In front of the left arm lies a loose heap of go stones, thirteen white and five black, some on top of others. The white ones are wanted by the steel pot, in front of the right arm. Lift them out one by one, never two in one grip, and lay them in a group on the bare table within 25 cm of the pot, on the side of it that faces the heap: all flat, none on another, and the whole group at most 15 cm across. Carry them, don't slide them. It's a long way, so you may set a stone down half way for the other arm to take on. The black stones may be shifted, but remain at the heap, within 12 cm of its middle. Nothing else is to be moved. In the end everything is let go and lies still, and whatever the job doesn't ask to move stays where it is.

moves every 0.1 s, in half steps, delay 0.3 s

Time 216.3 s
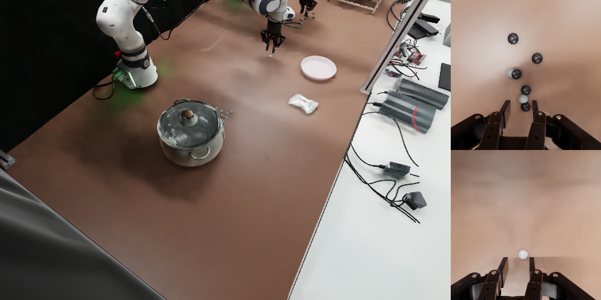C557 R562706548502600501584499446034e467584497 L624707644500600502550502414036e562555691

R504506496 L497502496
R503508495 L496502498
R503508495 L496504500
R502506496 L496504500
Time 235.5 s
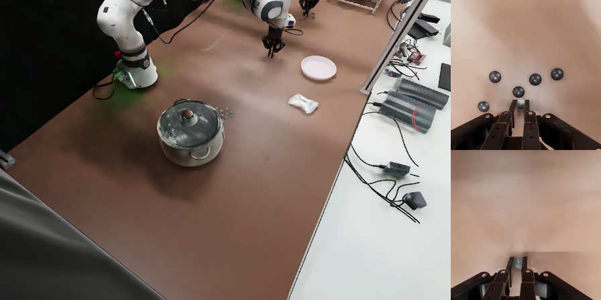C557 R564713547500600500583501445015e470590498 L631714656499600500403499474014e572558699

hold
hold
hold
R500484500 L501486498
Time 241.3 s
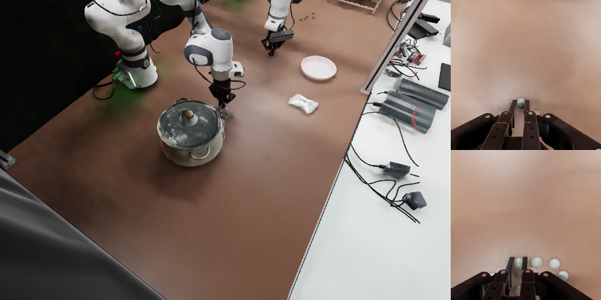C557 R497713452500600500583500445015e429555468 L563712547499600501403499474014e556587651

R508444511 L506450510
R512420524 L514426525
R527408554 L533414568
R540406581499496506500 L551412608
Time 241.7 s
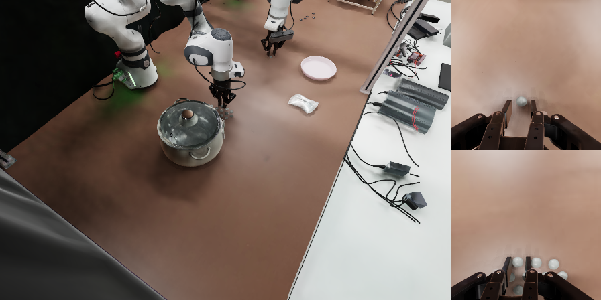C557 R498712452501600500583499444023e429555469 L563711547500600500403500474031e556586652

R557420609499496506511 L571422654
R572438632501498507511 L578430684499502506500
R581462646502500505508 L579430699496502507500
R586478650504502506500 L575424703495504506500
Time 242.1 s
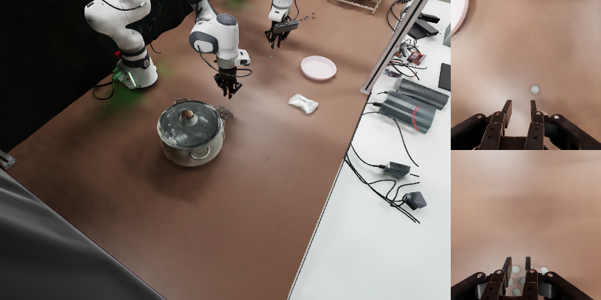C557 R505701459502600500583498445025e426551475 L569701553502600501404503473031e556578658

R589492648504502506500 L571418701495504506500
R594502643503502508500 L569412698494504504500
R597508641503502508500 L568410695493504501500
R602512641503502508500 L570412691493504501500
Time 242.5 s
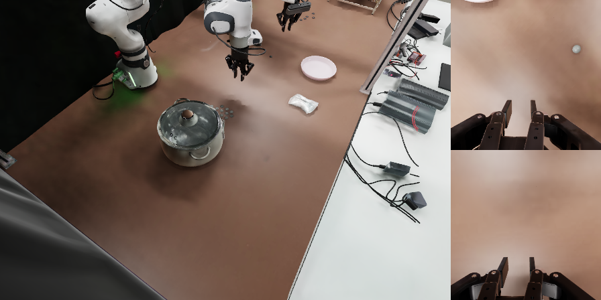C557 R520694484503600499584497446034e430552482 L587690583500600503404501472031e557560678

R605512640503502508500 L570426690493504501500
R605512638501502507500 L573440689493504501500
R606510636500502509500 L573462689496504500500
R607510634498502508500 L571480688
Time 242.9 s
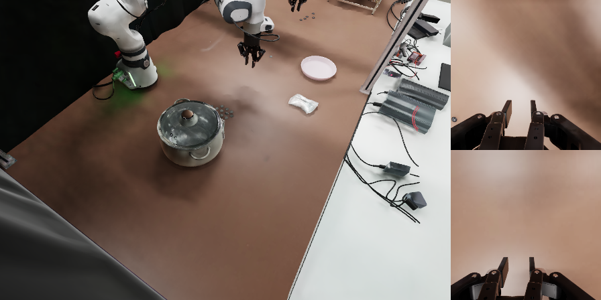C557 R533694505503600500584498446034e439556483 L599679606500600502404500472031e550550694

R604518628498502508500 L565492674496504503500
R601528620499502506500 L562498658495504502500
R587540599499502506500 L552498629495504502500
R576550581498502508500 L544498605493504501500
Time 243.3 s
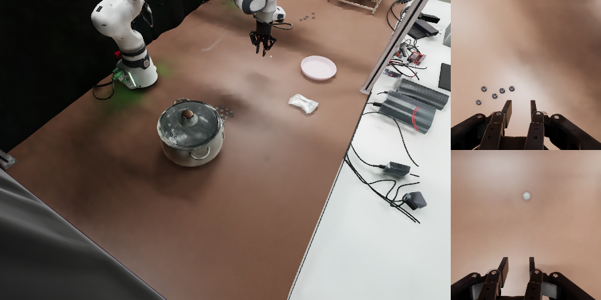C557 R549694530502600501584498445034e453567488 L615673638500600502404501472031e541545707

R557556551498502508500 L529498568494506499500
R542554532497502505500 L518498545494506499500
R526548511497502505500 L506500519494506499500
R513540500497502505500 L501500507494504499500
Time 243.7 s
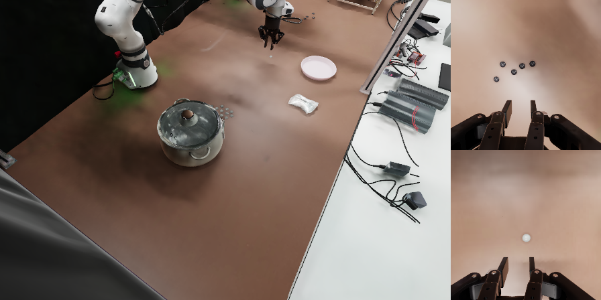C557 R559699544502600501584499445034e462577494 L624673656499600502404500471031e539544712

R507526495 L497500501494504499500
R505516494 L498500499494504499500
R503506495 L498500499494504499500
R503500495 L498500499494504499500
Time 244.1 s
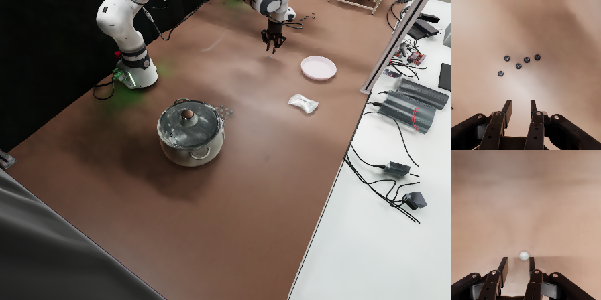C557 R563707548501600502584500445034e467585497 L625673660499600502404500472031e539544713

R500498496
R500498496
R498498495
R498500495
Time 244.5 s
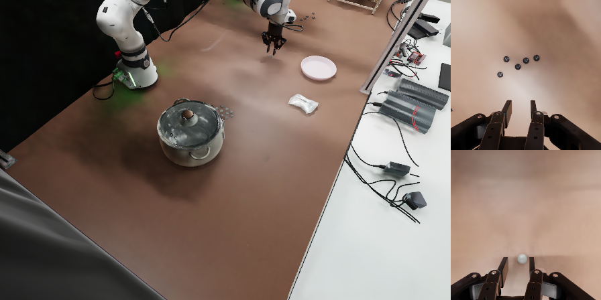C557 R564708548501600502583500445034e468587497 L625673660499600500404499474031e539544713

R496500494
R497500496
hold
hold
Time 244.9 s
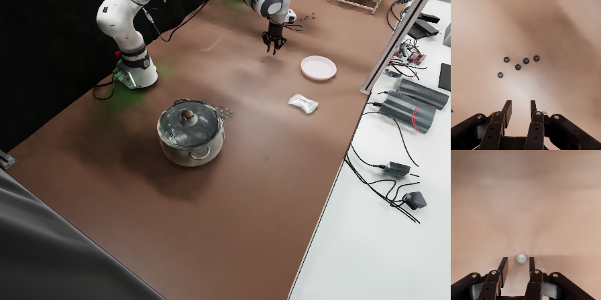C557 R564708547500600501583500445034e468587497 L625672660499600499403499474031e538544714

hold
hold
hold
R501508498
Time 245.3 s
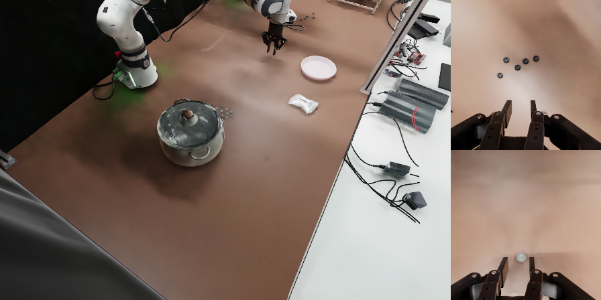C557 R563708547500600500583501445034e469587498 L625672660499600499403499474031e538544713

R501514498
R503520499
R503520499
R504520502
R505520503
R507520504
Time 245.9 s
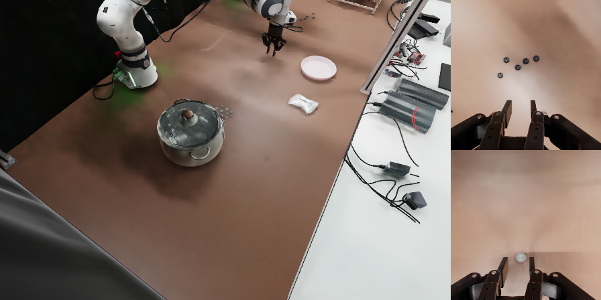C557 R563710546499600500583501444034e469588498 L625672660499600499403499474031e538544713

R507514504
R510508503
R510504503
R510502503
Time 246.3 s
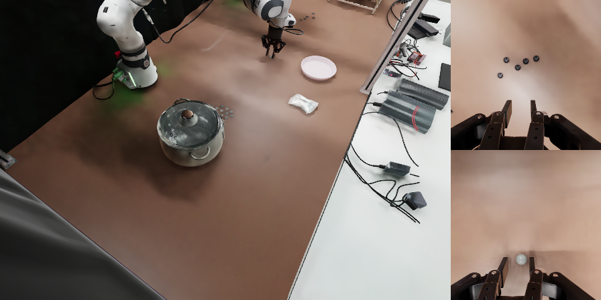C557 R563713546497600500583502444034e470590498 L625672660499600499403499474031e538544713

R508500502
R507502504
R507502504
R505502503
hold
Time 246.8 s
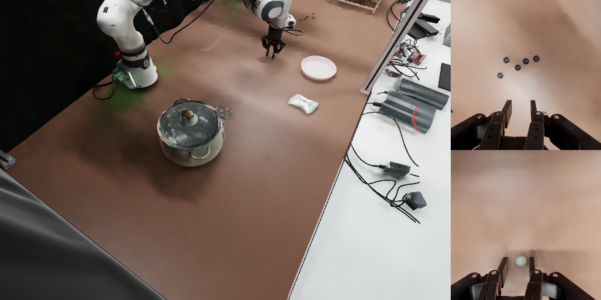C557 R563713546498600500583502444034e470590498 L625672660499600499403499474031e538544713

hold
hold
hold
hold
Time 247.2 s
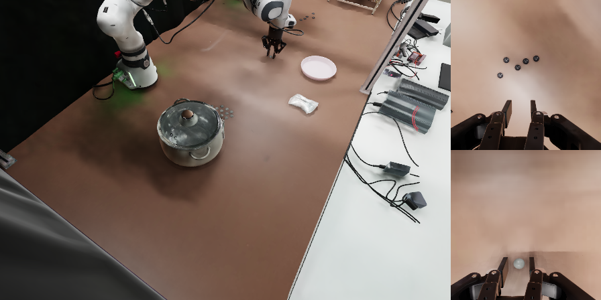C557 R564713547499600500583501444034e470591498 L625673660499600499403499474031e538544713

R496498498500498500466
R496498498500498500466
R496498498500498500470
R496498500500500500479
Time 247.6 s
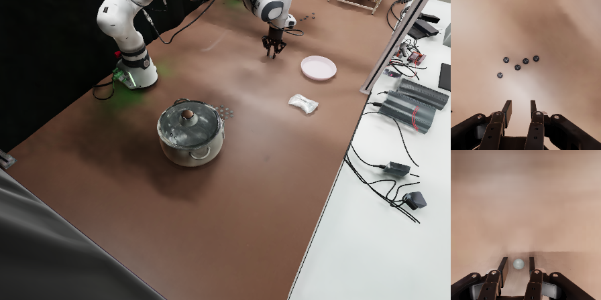C557 R564714547499600501583501445032e470591498 L625673660499600499403499474031e538544713

R494484499499500502486
R494468499499500502486
R486442488499500502486
R476418477
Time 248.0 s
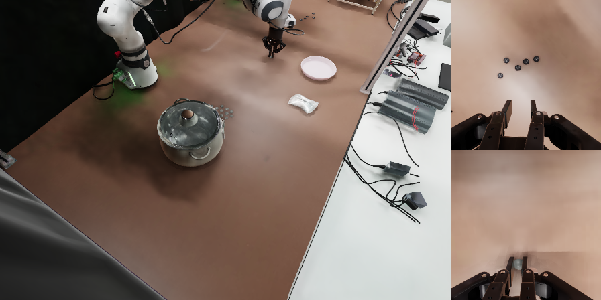C557 R564713547500600500583500445015e470590498 L625673660499600499403499474031e538544713

R446406446
R419404417
R388418384501500507490
R369434365502498505490
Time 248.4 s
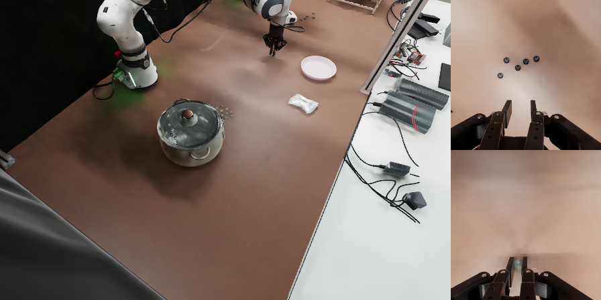C557 R565708546502600500583498445015e468587497 L625673660499600499403499474031e538544713

R357456357
R353472357
R350480362
R354482367
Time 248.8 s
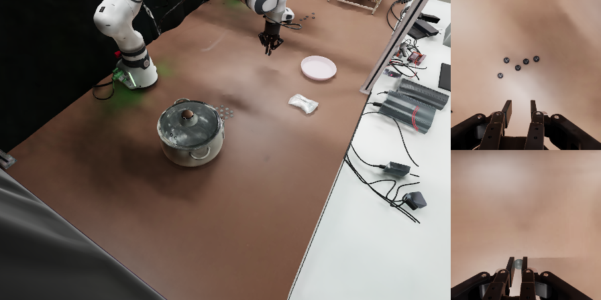C557 R554698529501600499583499444015e459573489 L625673660499600499403499474031e538544713

R360480369
R363478371
R368476371
R370476370
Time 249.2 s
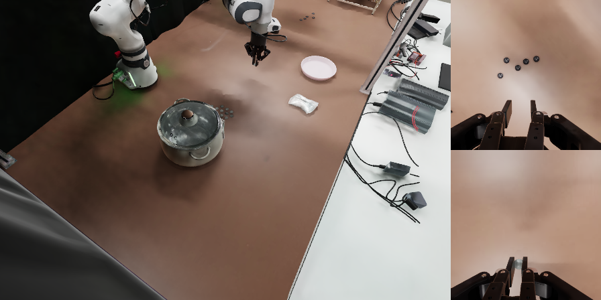C557 R535698506499600500583500444015e445561482 L625673660499600499403499474031e538544713

R371476373
R370478375
R378498383
R383518390
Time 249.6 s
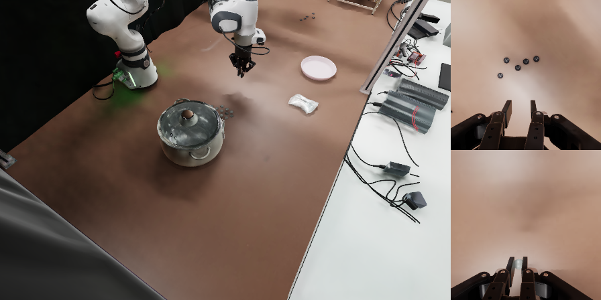C557 R517698485498600501583502444015e431553481 L625673660499600499403499474031e538544713

R403534409
R419544426
R450544448
R474544462
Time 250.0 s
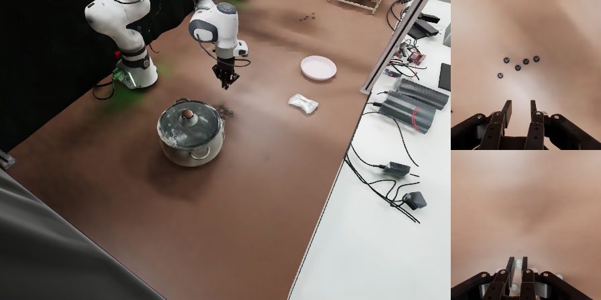C557 R498700466499600500583501444015e422548482 L625673660499600499403499474031e538544713

R502542479
R519540489
R527532496
R532526498
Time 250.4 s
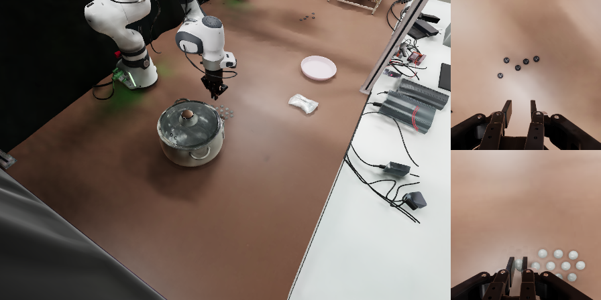C557 R488706457499600499583500444015e421549478 L625673660499600499403499474031e538544713

R531516500
R530508499
R525504499
R523500498
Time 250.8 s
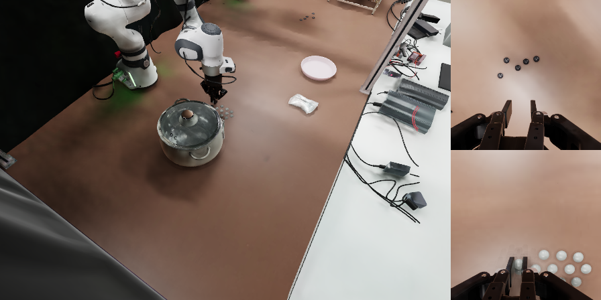C557 R487711456499600500584501445015e424551473 L625673660499600499403499474031e538544713

R522500500
R522500500
R518502500
R511502501
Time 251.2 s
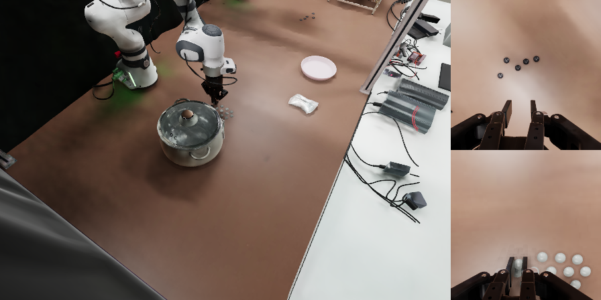C557 R489711455500600500584500445015e426552472 L625673660499600499403499474031e538544713

R504502500
hold
hold
R496500498
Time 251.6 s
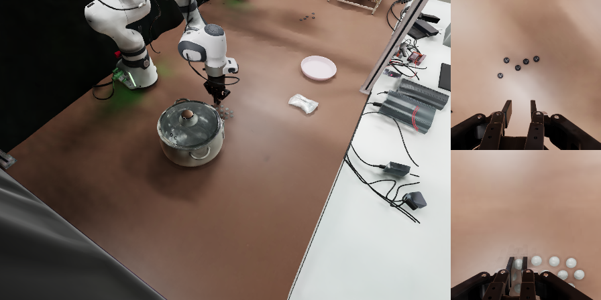C557 R491711456500600500584500445015e426552472 L625673660499600499403499474031e538544713

R496498500
R496498500
R496498500
R496498500
R496498500
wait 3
